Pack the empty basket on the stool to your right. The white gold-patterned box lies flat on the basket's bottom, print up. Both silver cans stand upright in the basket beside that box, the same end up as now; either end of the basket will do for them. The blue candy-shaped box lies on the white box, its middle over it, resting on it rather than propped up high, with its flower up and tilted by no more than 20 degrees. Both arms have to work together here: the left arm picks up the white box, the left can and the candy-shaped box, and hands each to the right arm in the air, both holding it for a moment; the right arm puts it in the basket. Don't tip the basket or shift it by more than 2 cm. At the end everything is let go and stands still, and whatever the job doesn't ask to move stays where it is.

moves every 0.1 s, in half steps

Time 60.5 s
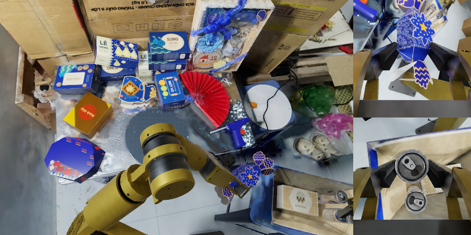C567 R682705235482588457407499537050e740628224 L564662264564576489546450427055e467632236

R506562503
R508554497
R506544497
R504528498
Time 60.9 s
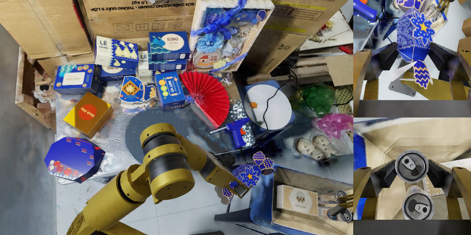C567 R682715235482588457407499537050e740626224 L564662264564576489546450427055e467632236

R506516497
R502508498500500500521
R500502498500500500521
R498500500500500500516
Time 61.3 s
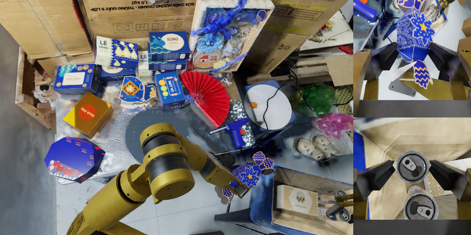C567 R683717235482588456407500537067e740626224 L564662264564576489546450427055e467632236

hold
hold
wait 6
R500486500
R500470500
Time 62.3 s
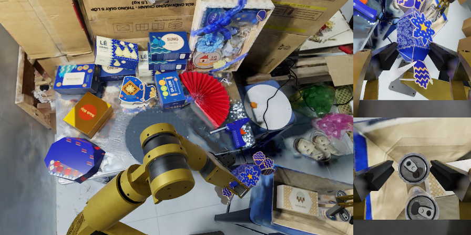C567 R683716234483588456407501537070e740626224 L564662264564576489546450427055e467632236

R495444506
R491424507502502502500
R466418519500506504500
R445416526498510504500
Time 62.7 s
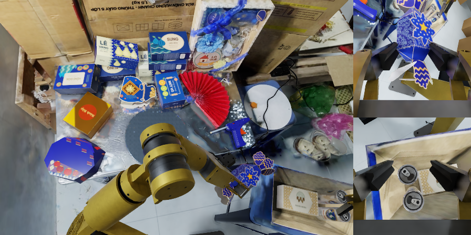C567 R678700236480587455409500540070e739624227 L564662264564576489546450427055e467632236

R430418535498512504500
R415418540495514506500
R415424540494514503500e464408559
R411426541494514503500e458412556
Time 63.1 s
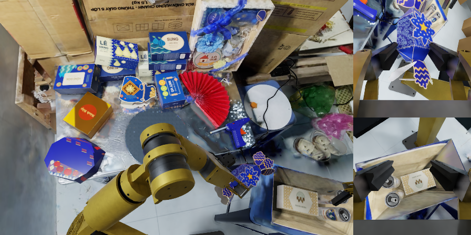C567 R660683244470584454414497551070e733608238 L564662264564576489546450427055e467632236

R409430543494516503505
R403436542494516503505
R399442542494516503509
R397446542493518505507
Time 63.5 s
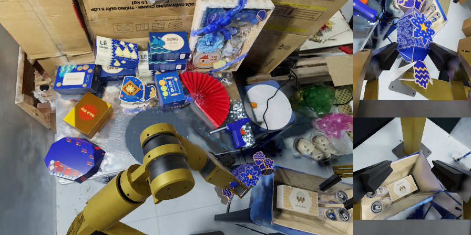C567 R639669253461580455422497563076e722596248 L564662264564576489546450427055e467632236

R397446542493518505510
R399448542493516505507
R395450543491516505509e435494542
R393452543491518505506e433506541
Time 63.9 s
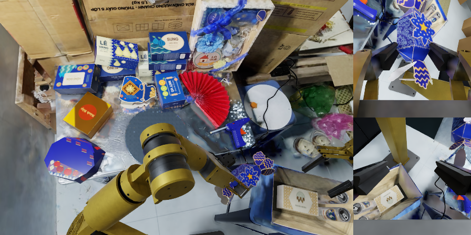C567 R616657262451575457432497573086e710591256 L564662264564576489546450427055e467632236

R387462541491518507505
R385470542493518507500
R391476541493518505500
R395480539491518505500e431518529
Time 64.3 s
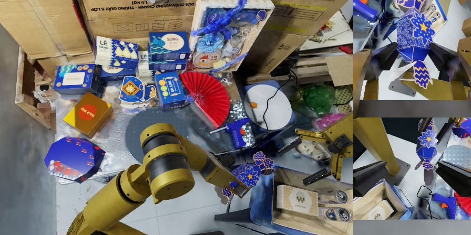C567 R593650272441570461444499583089e697591262 L564662264564576489546450427055e467632236

R423486528494512503500e445524523
R446494517496506504500
R473498509
R492500501
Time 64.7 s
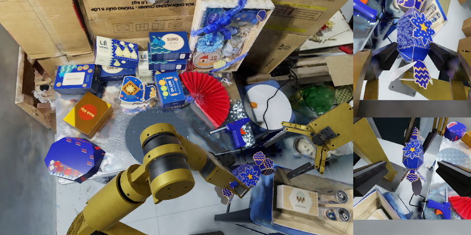C567 R584648275438568462448500585089e690594265 L564662264564576489546450427055e467632236

hold
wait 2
R494508495
R489514493500502500500
R475526485502502498500
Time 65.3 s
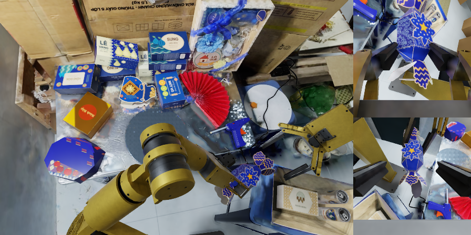C567 R581650274437568463449499586089e689595265 L564662264564576489546450427055e467632236

R466534480
R464538476502500498500
R462542476
R466540476
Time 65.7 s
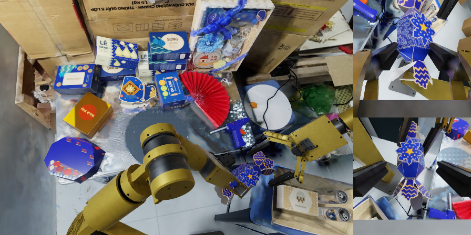C567 R574658271437569464449498586089e688597266 L564662264564576489546450427055e467632236

R468538477
R470534479500502500495
R474532481500500500495
R483522486500498500488
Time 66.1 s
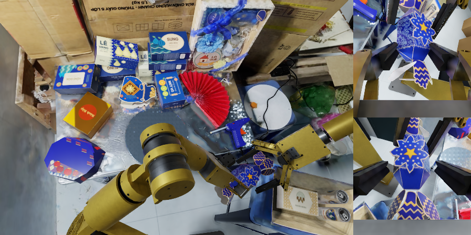C567 R568664267437569465450499587083e686599267 L564662264564576489546450427055e467632236

R489514491498500500488e492492501
R496506496500500500488e496488500
R502504500500500498488
R500500500500500500488
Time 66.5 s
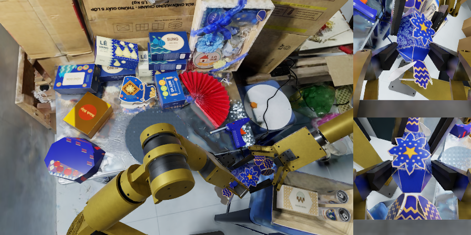C567 R567666266437569464450499587066e685598267 L564662264564576489546450427055e467632236

R498500500500500500490
R500500500500500500494
R500500500500500500495
R500500500500500500495
R500500500500500500505
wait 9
L498500500500500500509
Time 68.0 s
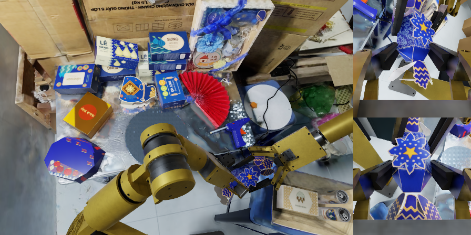C567 R567666266437569464450499587064e685598267 L564662264564576489547450427055e467631236

hold
L496494502500500500518
L494490501500500500517
L479474504502500500520e471478513
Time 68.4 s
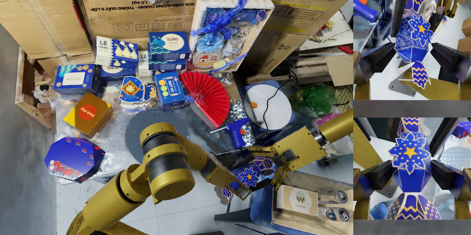C567 R567666266437569464450499586064e685598267 L563660263564576489546450426070e466630237

L465460506500500500511e460470518
R518506498498504500500 L438450514502498500507
R535510494496508498500 L429442511
R572520487494520497500 L413452505
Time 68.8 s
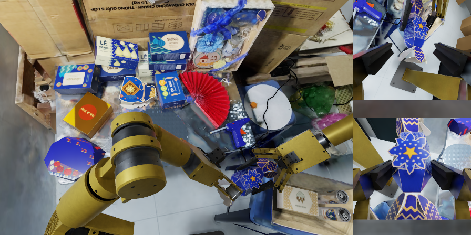C567 R572668264437569466454502589064e692599264 L551650264565576489546450426078e458625240

R598526482490526497500 L400464500
R618530486488530497500 L418480500
R621534492488532497500 L441490502
R623536497488532497500 L470496501
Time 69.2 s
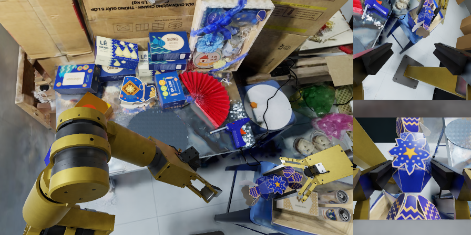C567 R593675261434570473471510595064e715603255 L537646263565575490546451426078e449625241

R623538501488532497500 L490498501
R618540502490532499500
R619542500490534499500
R608548485490532499500
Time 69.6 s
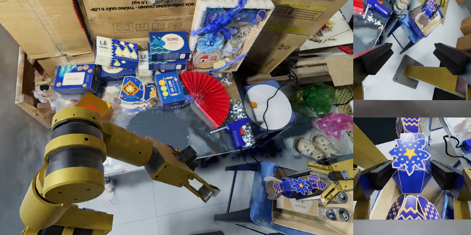C567 R622687260431571484497519598064e737621231 L536646264565575490546451426078e448625241

R599554474490530499500
R586558465490528501500
R579560460492528501500
R558550466492522501500
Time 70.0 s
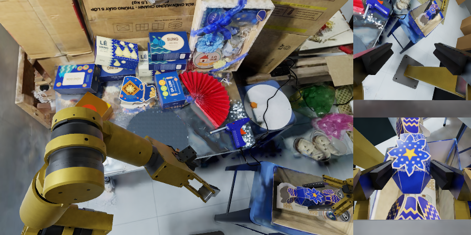C567 R640699252430571492516526595064e742643206 L536646264565575490546451426078e448625241

R538534478494516501500e487558428
R519516490498506500500e487534467
hold
hold
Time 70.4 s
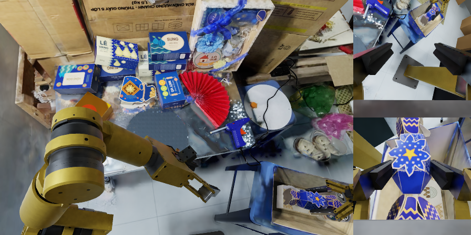C567 R644703250430571494520528594064e740650198 L536646264565575490546451426078e448625241

hold
hold
R500510500
R502520500504500500500
R504542500508500499500
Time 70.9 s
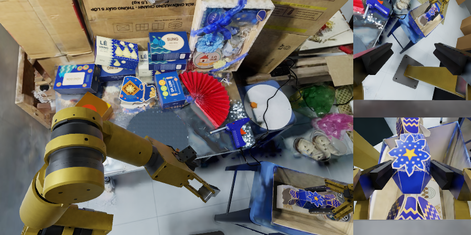C567 R644705251430572496520524595064e740651196 L536646264565575490546451426078e448625241

R506560501510502499500
R508564499510502499500e485532454
R510560497510502499500e481534454
R508548501510502501500
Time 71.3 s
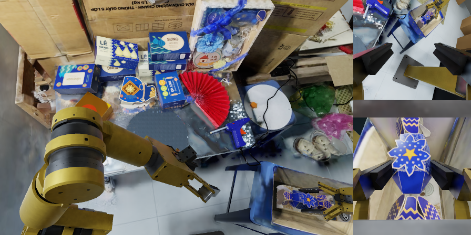C567 R646718251431572502520516597064e738656188 L536646264565575490546451426078e448625241

R510542497508502499500
R510534497
R508528497
R506518499
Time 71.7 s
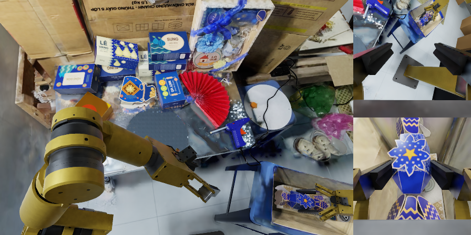C567 R648725251432573505520513597064e736658183 L536646264565575490546451426078e448625241

R504512498
R502506498500500500523
R500502498500500500523
R500500500500500500517
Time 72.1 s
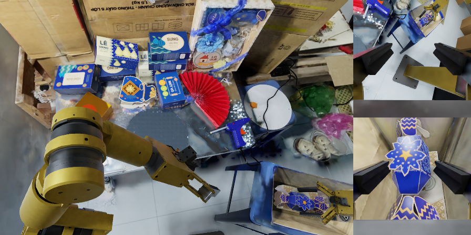C567 R648726250431573505521513597084e736658183 L536646264565575490546451426078e448625241

hold
hold
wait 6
R504490500
R506478501
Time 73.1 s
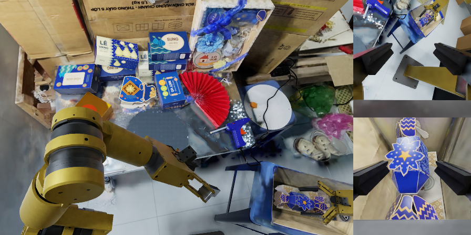C567 R649724251431573505521513597085e736658183 L536646264565575490546451426078e448625241

R514458499
R520442500
R527434513501498492500
R528430525501498486500
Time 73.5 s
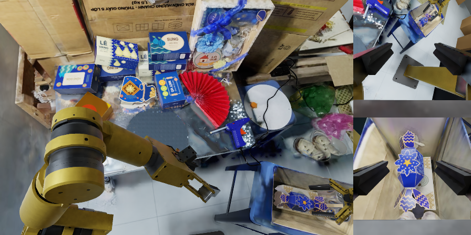C567 R653712252434575505521513597085e739654187 L536646264565575490546451426078e448625241

R530428543504498478500e506480583
R532428560505498474500e499474606
R527424569507496473500
R528428563505496472500
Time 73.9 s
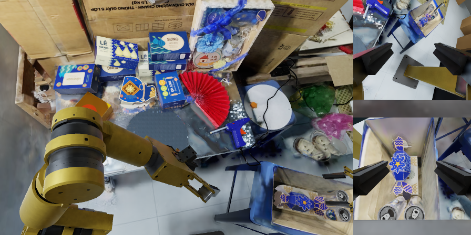C567 R660698262449586504523509597085e740647206 L536646264565575490546451426078e448625241

R521448546504496480500e491456586
R513464531503496486500e486478559
R502476520
R499490510
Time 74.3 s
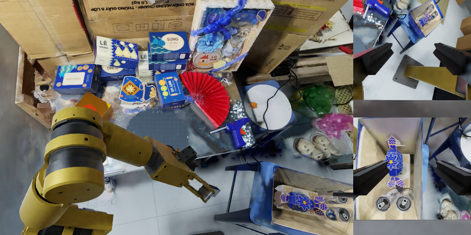C567 R662692267456590505521505598085e738641218 L536646264565575490546451426078e448625241

hold
hold
hold
hold
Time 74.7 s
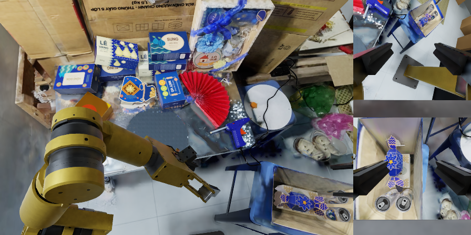C567 R662692268456590505521505598085e738641218 L536646264565575490546451426078e448625241

hold
hold
hold
hold
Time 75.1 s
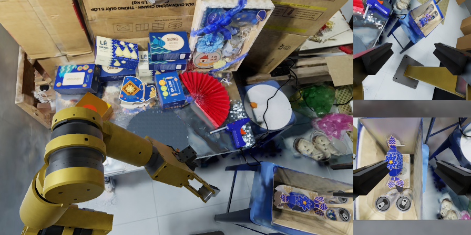C567 R662692268456590505521505598085e738641218 L536646264565575490546451426078e448625241

hold
hold
hold
hold
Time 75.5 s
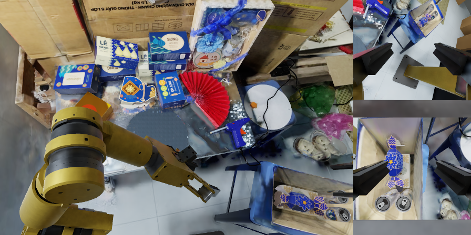C567 R662692268456590505521505598085e738641218 L536646264565575490546451426078e448625241

done
